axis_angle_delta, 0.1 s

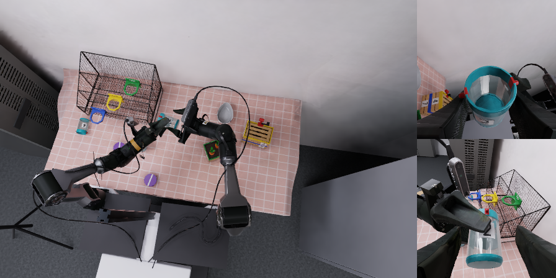R 312 -36 346, 25 89 -37, 97 -22 12, 65. L 315 -4 309, 71 -70 11, -22 -6 97, 48. Camera -6 -209 1212, 29 4 -96, 14 -99 1

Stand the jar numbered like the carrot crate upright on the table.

right position: -0.7 -0.8 2.0; rotation: -0.31 0.65 0.70 1.7; gripper: 6.4
left position: 0.4 -0.1 -3.4; rotation: 0.97 -0.23 -0.04 11.4; gripper: 0.3
